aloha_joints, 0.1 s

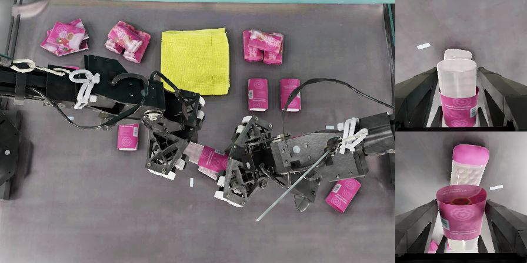R joints 7 11 25 -16 36 -142, -19 -44 73, 13 34 -93, -94 34 0, 41. L joints 4 14 13 -8 50 -152, 5 27 72, -9 -22 -97, 94 -34 -1, 34. Camera -169 6 806, 28 1 -96, 2 -100 0
[0.066, 0.247, 0.229, -0.139, 0.878, -2.655, 0.54, 0.117, 0.195, 0.428, -0.283, 0.630, -2.470, 0.65]

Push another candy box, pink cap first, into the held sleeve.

[0.053, 0.284, 0.166, -0.133, 0.898, -2.673, 0.40, 0.117, 0.195, 0.428, -0.283, 0.630, -2.470, 0.48]
